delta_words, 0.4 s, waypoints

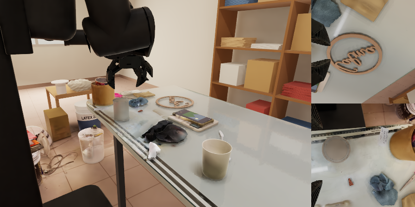R -119 216 785, -16 94 30, 91 1 42, 89. L -32 214 1048, 62 76 -20, 70 -65 -29, 27. Camera 340, 0 32 95, 100 -1 0

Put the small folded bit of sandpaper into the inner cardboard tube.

R right 143 down 8 near 83 tipnear 6 cw 12 tipright 1 close 20 L left 17 down 20 near 75 tipaway 11 cw 9 tipleft 16 open 1
